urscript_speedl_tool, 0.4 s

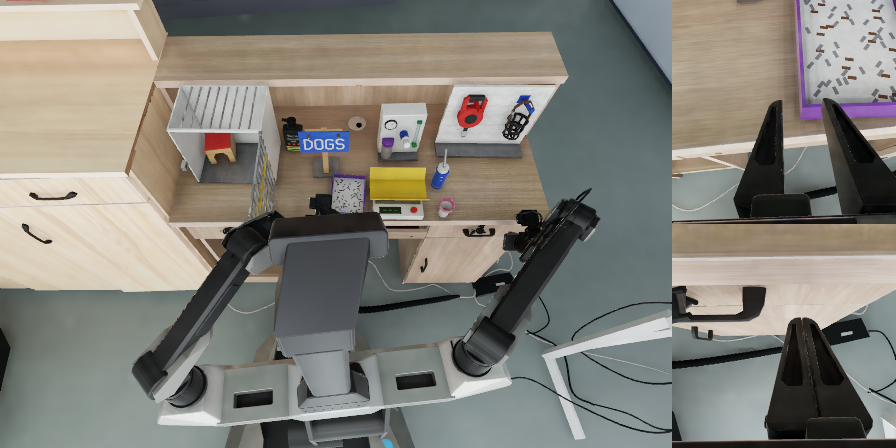R 523 1038 498, 0 70 71, 100 0 0, 0. L -40 929 520, 6 49 87, 100 1 -7, 23. Camera 997, -1 89 46, 100 2 0

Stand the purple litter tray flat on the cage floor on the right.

speedl(in_tool([0.000, 0.000, 0.000, 0.00, 0.00, 0.00]), a=5) # right
rq_move(255) # right
speedl(in_tool([0.000, 0.004, 0.033, 0.00, 0.00, 0.00]), a=5) # left
rq_move(201) # left
